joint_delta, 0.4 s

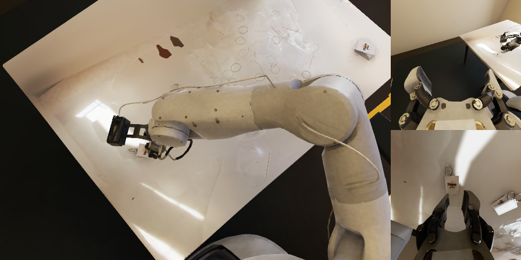R joints -150 77 128 -88 41 5 41, 485 -63 47, 21 20 -96, 69 -73 0, 29. L joints 100 -56 -152 -121 1 -30 -80, 357 446 318, 89 -37 -26, -39 -92 0, 126. Camera 191 10 1061, 24 -18 -95, -59 -81 0

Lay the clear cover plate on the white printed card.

R474527508532505505501493
